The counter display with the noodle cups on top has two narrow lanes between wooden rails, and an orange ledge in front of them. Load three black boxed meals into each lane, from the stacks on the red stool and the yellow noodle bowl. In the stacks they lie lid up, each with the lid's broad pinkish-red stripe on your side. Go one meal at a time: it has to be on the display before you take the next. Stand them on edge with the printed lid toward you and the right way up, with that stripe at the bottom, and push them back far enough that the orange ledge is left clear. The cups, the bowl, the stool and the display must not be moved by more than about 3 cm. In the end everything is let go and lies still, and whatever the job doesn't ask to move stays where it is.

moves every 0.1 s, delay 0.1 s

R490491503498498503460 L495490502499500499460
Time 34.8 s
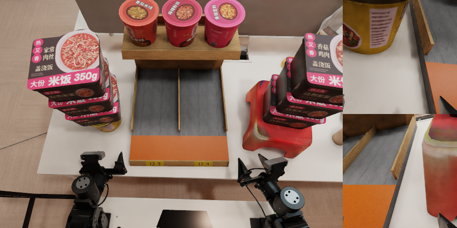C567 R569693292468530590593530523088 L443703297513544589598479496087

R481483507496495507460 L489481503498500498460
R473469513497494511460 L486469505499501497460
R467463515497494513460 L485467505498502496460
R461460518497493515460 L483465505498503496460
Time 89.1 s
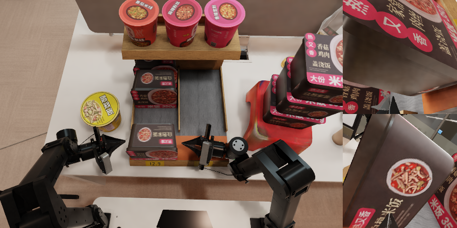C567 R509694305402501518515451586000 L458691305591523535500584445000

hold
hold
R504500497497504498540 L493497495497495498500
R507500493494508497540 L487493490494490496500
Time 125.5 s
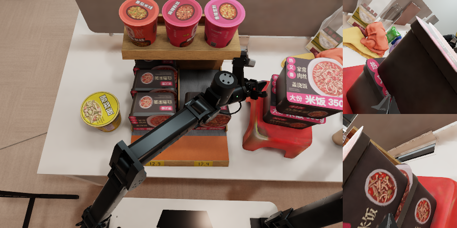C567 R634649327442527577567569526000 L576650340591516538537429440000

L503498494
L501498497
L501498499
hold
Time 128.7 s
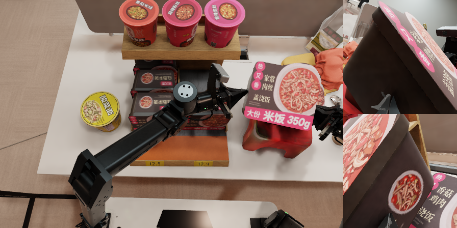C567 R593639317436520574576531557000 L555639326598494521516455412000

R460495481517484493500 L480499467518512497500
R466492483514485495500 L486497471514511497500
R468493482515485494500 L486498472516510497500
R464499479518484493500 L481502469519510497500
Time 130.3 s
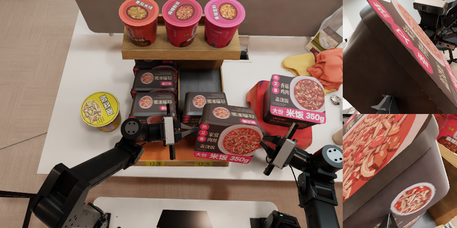C567 R561658301416507554544451575000 L521658304599488503507532406000

R487505495512496494500 L497508493510497501500
R489503495510496495500 L498505493509498501500
R490502495509497496500 L499504494508498501500
R490502496508497496500 L499504495507498501500
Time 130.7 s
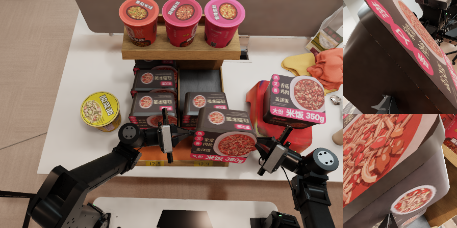C567 R559662301417508555541441570000 L519662303599490508511542410000

R490501496508497496500 L499505496506498501500
R490501496508497497500 L500505496506499501500
R491500496507496497500 L500504495505499501500
R492496495506495498500 L502500495504500500500
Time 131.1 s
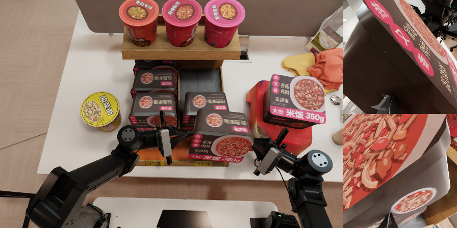C567 R558665301419509557540436566000 L517664303599492511514547413000

R493494495505495499500 L503498495503501499500
R493494495504496500500 L503498496
R493494495504496500500 L503498495
R493494495504495500500 L503499495
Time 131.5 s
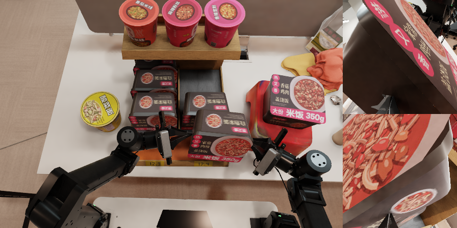C567 R557665301419509558539434564000 L517664303599491512515549414000

R494495494503495500500 L503500495
R494495494502495501500 L503500495
R494495494502495501500 L503500495
R494496494502495501500 L503501495
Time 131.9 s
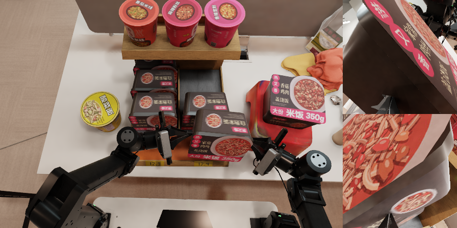C567 R557665301419508558538433563000 L517664303599491513516549414000

R494497494501495500500 L503501495
R494497494501495500500 L503501496
R494497494501495500500 L503501496
R494496494501495501500 L503501496
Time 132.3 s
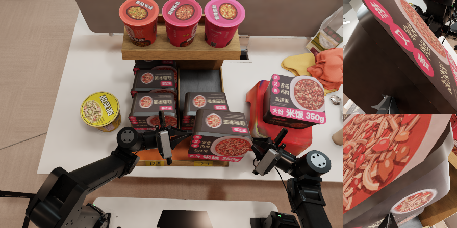C567 R557665301419508558538433563000 L517664303599491513516550415000

R494496494501495501500 L503500495
R494496494502495501500 L503500495
R491502495504496498500 L501507495503500502500
R488508495507497495500 L499513495505497503500
R485516497510499493500 L497520495508493505500
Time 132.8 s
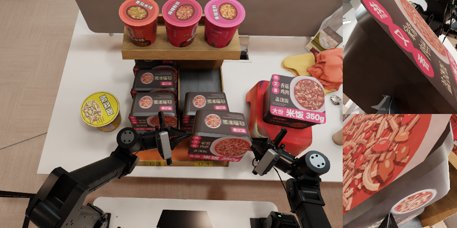C567 R557666302419509559538432562000 L516666303599492515517551416000

R483520497513499491500 L497522494511491505500
R483522499514499490500 L498524493512491505500
R482523499514499490500 L500525493512492505500
R483521497512497492500 L502524493509495505500
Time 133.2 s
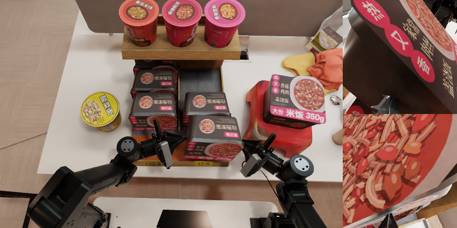C567 R554677303426513566533421553000 L513676303595497530525561425000

R484516496511495494500 L503522493508497503500
R484510494509493496500 L504519493506500502500
R485507492508492498500 L505516492504502501500
R487504492506492499500 L506512491502504501500
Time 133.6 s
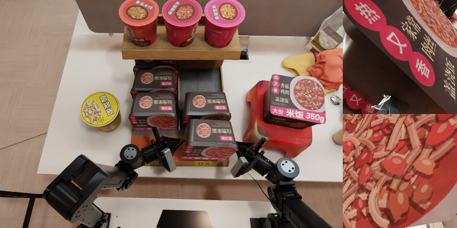C567 R553688305431517570527416547000 L512686304592501539528567431000

R488503491505492500500 L506511490501505501500
R492501494503494501500 L503510492500504501500
R496501496501497500500 L501511494498503502500
R501501497500499500500 L497509495497502502500
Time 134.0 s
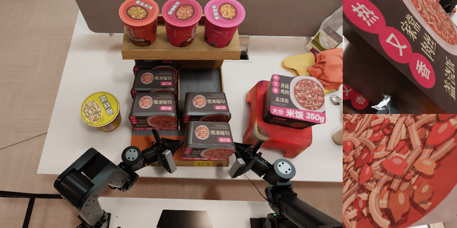C567 R553692305431517571526415546000 L512691304591503540528568432000

R506501498500500500500 L494505497
R507501500 L494502498
R509501501 L492502500
R511501502 L490503501
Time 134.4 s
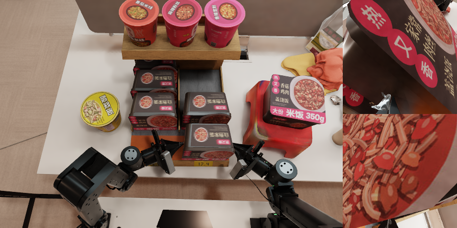C567 R553692304429517569525415546000 L511692303592504538525567430000

R513501503500504499500 L489503501
R515503505499505499500 L488503503
R515505505499505499500 L488503502
R514504505499505499500 L488503502
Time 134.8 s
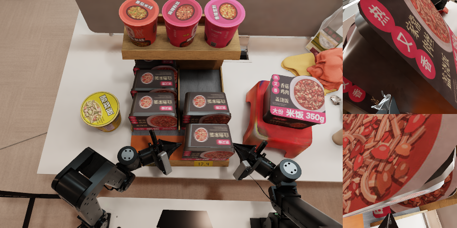C567 R555691304428516568524414546000 L508692302593504537525567430000

R511503505499505499500 L492503502
R509503505499505499500 L494504502
R508504505499505499500 L495504503
R508503505499506499500 L495504503499497501500
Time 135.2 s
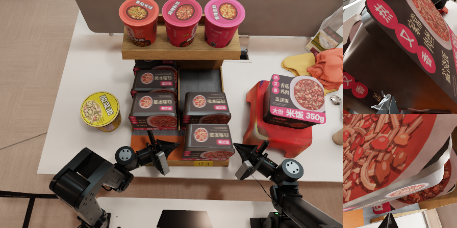C567 R557691303428516567524414546000 L507692302593504537525567430000

R508503505499506499500 L496504503499497501500
R508504505498506499500 L496504503499497501500
R506504504498504500500 L497504502
R504502502 L497503502
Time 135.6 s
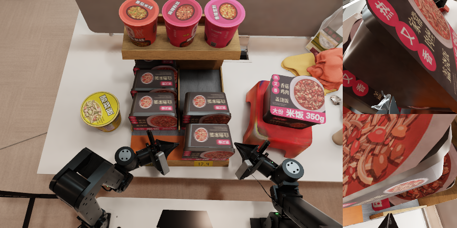C567 R558692304430517569525415546000 L506692302592504538525567430000

R502500502 L498501502
hold
hold
hold
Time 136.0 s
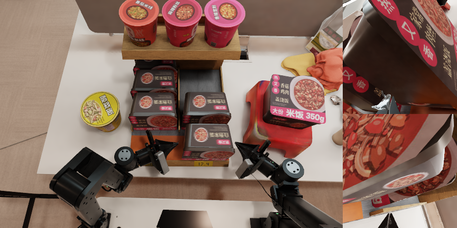C567 R559692305431517570525415546000 L506693303592505539526567430000

hold
R505495495496501504500 L497501495496496501540
R510491490492502508500 L495502491492493502540
R516485487488503512500 L494503488489489502533
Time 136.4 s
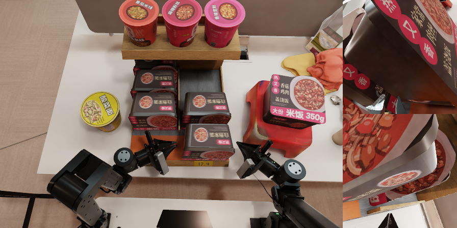C567 R560690304432516572529416546000 L505692302591506542528566430019

R520481486485503514500 L493506487486487502514
R513488491488502510500 L495506492490491502500
R513489493488502510500 L496507494490491502500
R520481495489504511500 L497507491489489502500
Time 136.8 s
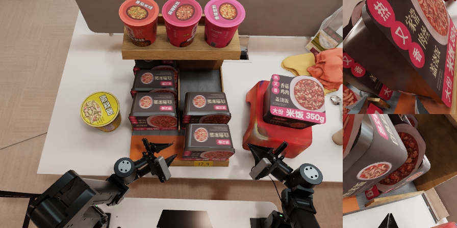C567 R567683301434516574542427553000 L503693298584514552535558427043

R520478496490503511500 L497507491489489501500
R519480497490503512500 L497509493489489501500
R522478498490504512500 L498508493489488501500
R524475499491505512500 L499508491489488501500
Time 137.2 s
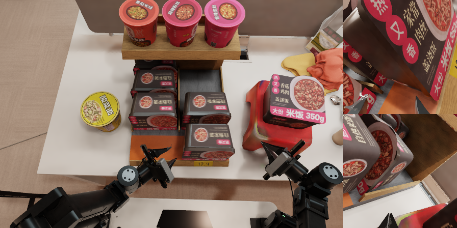C567 R576674301438515577556439557000 L502695294576522561544551426043

R525477501491504512500 L499508492489488501500
R526478503491504512500 L501506493490488501500
R527478503492505511500 L502505494491487501500
R515486501495502507500 L500504497493491501500
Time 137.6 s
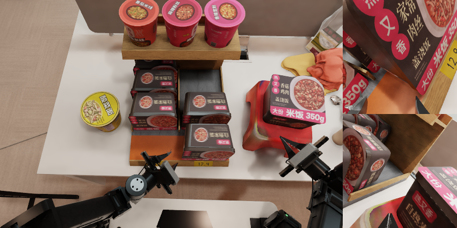C567 R588665302443515581568454556000 L503697290567531568553543427043

R516487502495502508500 L501504497493491500500
R523484505494503509500 L505503494493489500500
R528480506494504510500 L506503493492487500500
R516487503496502507500 L502503497494490500500
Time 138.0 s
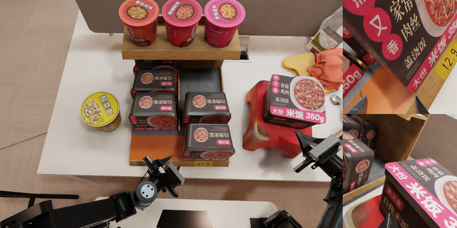C567 R597659305447516584576465555000 L505697288558537572561538431043

R517489504496502508500 L503503497495490500500
R525486507494503510500 L506502495494489499500
R530484509493504511500 L508501493493487499500
R516490504496502508500 L503502497495490500500
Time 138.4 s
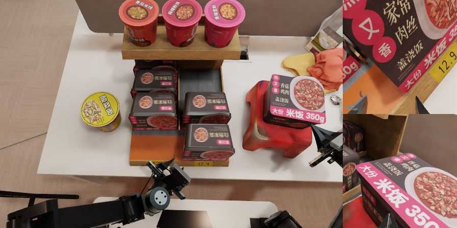C567 R608654308451517585583478552000 L507698286549542576570534437043

R517493506496502508500 L505502497495489500500
R525492510494503511500 L509502496494487499500
R528493511492503512500 L511501494494486499500
R527499511490503513500 L512502496494484499500
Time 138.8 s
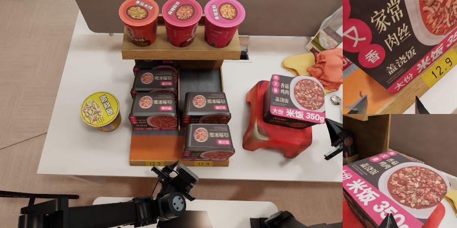C567 R617652312454519586587490549000 L511698284539547579578529444043

R528505513489503514500 L515502496494482499500
R521507510491502511500 L510502497496485499500
R518512510490501511500 L512503499497484499500
R519517513488501513500 L518502501497481499500
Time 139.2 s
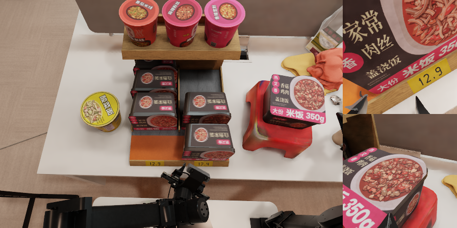C567 R628654317453523585588510546000 L518699283524553582587525458043

R513515509491501510500 L513501500498485499500
R509518509490500511500 L511502502502485499500
R509522513488499513500 L518502505505482498500
R505519508490499511500 L512501504504487498500
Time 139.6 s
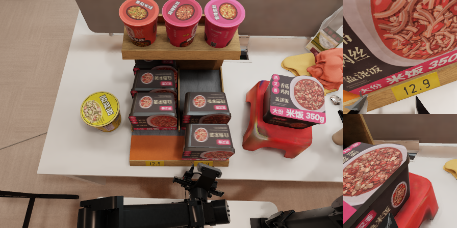C567 R634661322451528582587528542000 L527700283509554584595522476043

R501516507490498511500 L505500505508489498500
R500516510489497512500 L508498507512488497500
R496520510488497513500 L506499508513489497500
R493515508489497512500 L501498507513492498500
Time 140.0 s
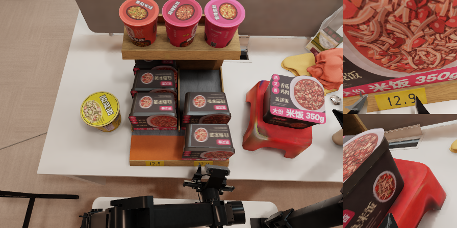C567 R636670326445533577580546538000 L532702285498546589598519492043

R492506506492498510500 L499495514510496499500
R492504504493499509500 L498494520506498500500
R495500501496499506500 L498493525504498500500
R497498500498500504500 L498491526504499501500
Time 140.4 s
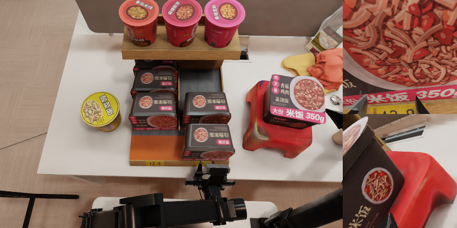C567 R634674328439534572574557535000 L532703290495539592599517498043

R497497499 L498491528503499501500
R498497499 L498491533503498501500
R498496499 L497492538503498500500
R497496498 L497493541503499500500
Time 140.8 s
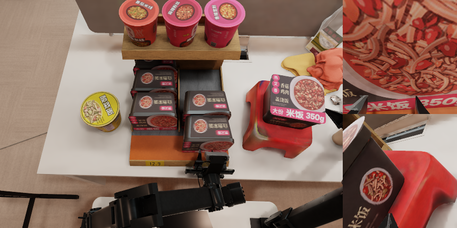C567 R634675328439534571573559534000 L532702300494538592599517499043

R498496499 L497493533
R498496499 L498493534
R499497500 L499494536
R499497500 L498494537
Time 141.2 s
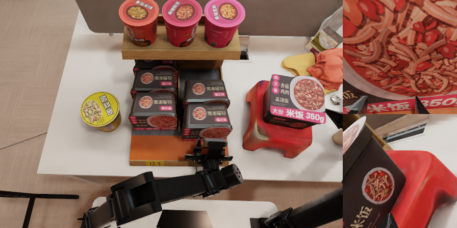C567 R634674328439534571573560534000 L532701312495537593599516499043

L498495539
L499495540501498499500
L498496537
L497496538
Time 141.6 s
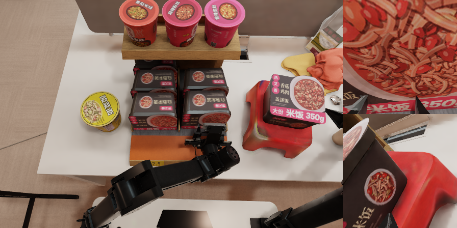C567 R634674328439534571573560534000 L532700325494537593599516500043

L498496536
L498496534
L498497525
L498497520502500500500
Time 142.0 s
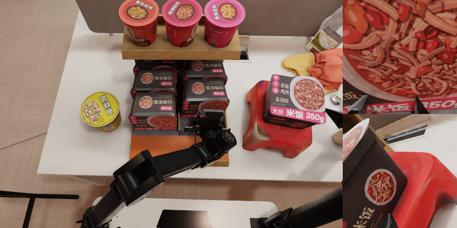C567 R634674328439534571572560534000 L532700337494537593599516500043

L499497518
L498497519
L498497518
L497497515
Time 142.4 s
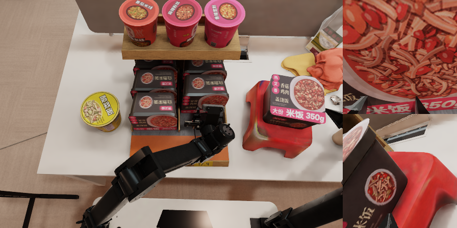C567 R634674328439534571572560534000 L533700342494536593599516500043

L497497513
L498497513
L498497514
L497497513
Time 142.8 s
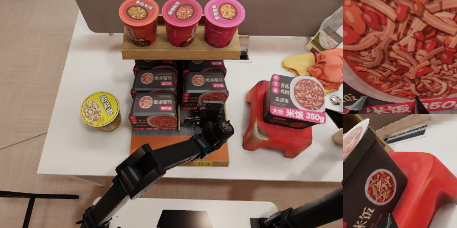C567 R634674328439534571572560534000 L533700345494536593599516500043

L497497509
L497497507
L497497506
L497497506
L497497506
L497497506
L497497506
L497497505
L498497504
L498497504
L498497504
L498497504
L498498504
L498497504
L498497504
L498497504
L498498504
L504491495500500497460
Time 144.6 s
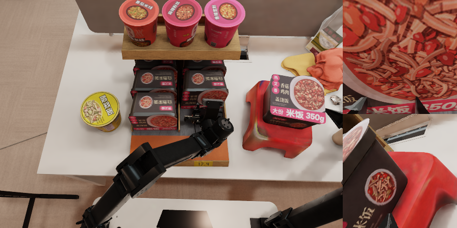C567 R634674328439534571572560534000 L533700346494536593599516500043

L510484486500501494460
L520477481499505489470
L528475477498508487489
L525485480497508491500
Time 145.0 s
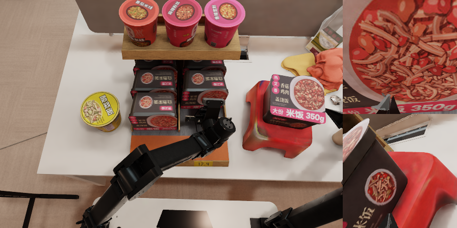C567 R634674328439534571572560534000 L535695344499537593600509498000

L525489485496510491500
L528488488495512489500
L531484489495514486500
L531483490495515485500
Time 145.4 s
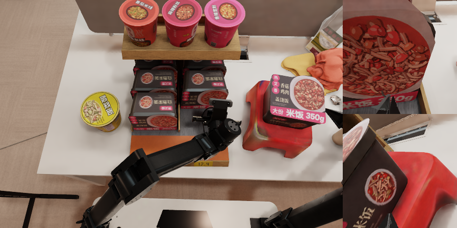C567 R634674328439534571572560534000 L545691340516541590599495485000

L530484490495515485500
L529481491495515484500
L528479492495514484500
L527479491495515484500
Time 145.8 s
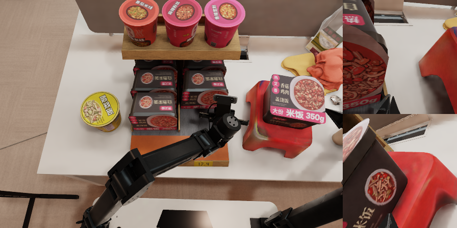C567 R634674328439534571572560534000 L554686339538542582592476470000

L526479490495515484500
L526479490495515483500
L527478490495515483500
L527478490495515484500
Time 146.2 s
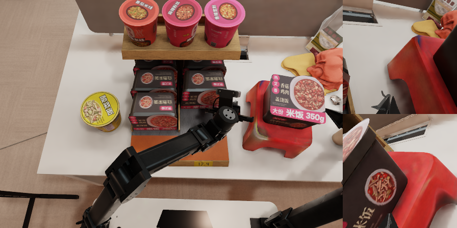C567 R634674328439534571572560534000 L562680339559537572580456458000

L525483490495515486500
L522492490495513489500
L520496490496511491500
L515496491497507494500
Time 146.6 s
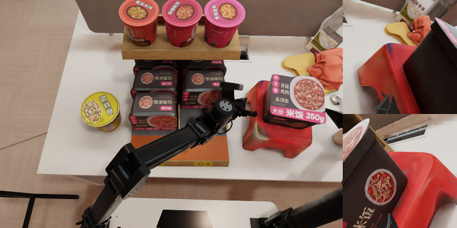C567 R634674328439534571572560534000 L568675339574530561564442451000

L514496491498506494500
L514497492498506495500
L514498493498507495500
L514498493498507495500
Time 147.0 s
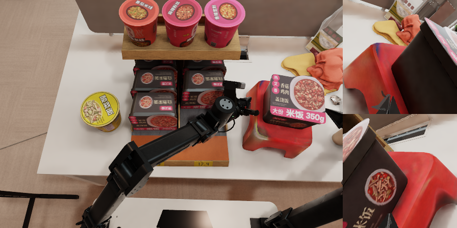C567 R634674328439534571572560534000 L572674339579526555557437448000

L514497492498507494500
L511498492498505496500
L508498491498503498500
L507498491499502499500
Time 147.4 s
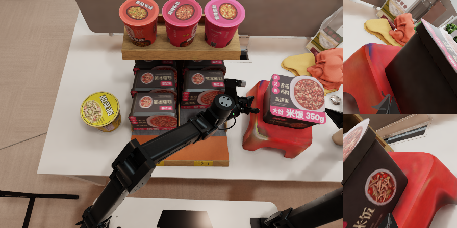C567 R634674328439534571572560534000 L574674340582523552552433447000

L507499490
L507499490
L506500490
L505500493
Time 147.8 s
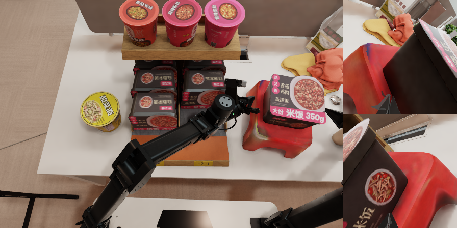C567 R634674328439534571572560534000 L574673340583523551552433447000

L502500497
hold
hold
R492500502499497497500 L509500497499500499500
R483500504498495494500 L518500495
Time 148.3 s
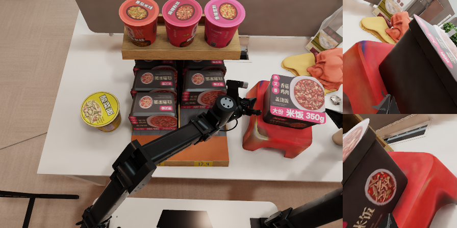C567 R633673328438534571572560535000 L576673338584522550550432447000

R480501505498495493500 L521501494499499499500
R482503504497496494500 L519503495
R487503503497498498500 L515501494499500500500
R488502502498498500500 L513500491499502500500
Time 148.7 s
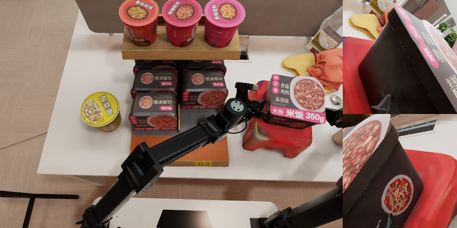C567 R626673330436538567573556539000 L583673336584521550549431447000

R489500501498498502500 L515498483499506499500
R486498500498498504500 L520495474500509497500
R484493500498498505500 L520487471501510496500
R482488500499497506500 L520480469502511495500
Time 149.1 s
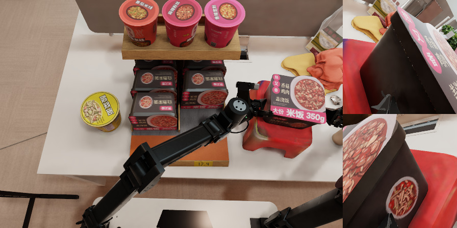C567 R625673330436539567574555539000 L584673337583522551550431448000

R479482500501497506500 L518470469504512493500
R477476500503497507500 L516461469505512491500
R470468499507496506500 L507453466508514490500
R464464497509494505500 L500449463511516490500
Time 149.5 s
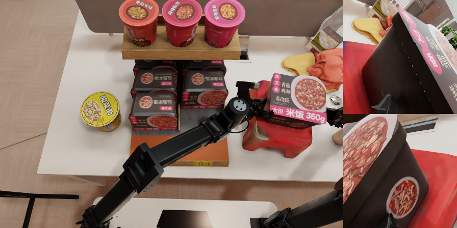C567 R624670329437541567575553538000 L583670336583521552550431448000

R458463494513493503500 L492450461515518489500
R454465492516492503500 L488454459518520489500
R462471495515492504500 L494462462516519490500
R461473494516491503500 L492466461517520491500
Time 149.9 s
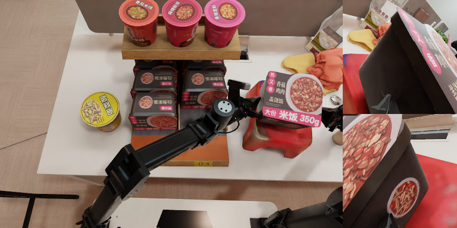C567 R614662326437538568577544547000 L574662333586511550545436438000

R456474490518490501500 L486469458519521491500
R463475493515491501500 L493471463516519492500
R463476492517489501500 L491470463518518491500
R457479488518487501500 L485474459521518492500
